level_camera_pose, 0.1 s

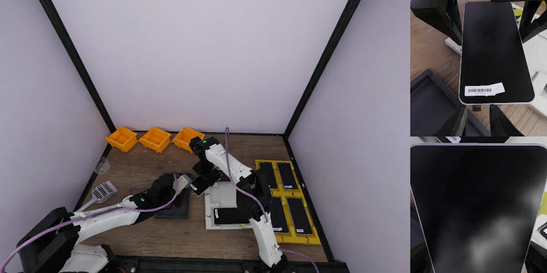R 16 755 432, 1 100 0, 70 -1 -72, 76. L -70 743 373, 59 57 56, 68 1 -73, 19. Camera 859, 1 73 69, 100 -1 0
R504689358501600500570499428076 L482686343559557556568501427019

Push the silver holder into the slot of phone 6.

R504689358501600500570499428035 L482687343559559556568502427019
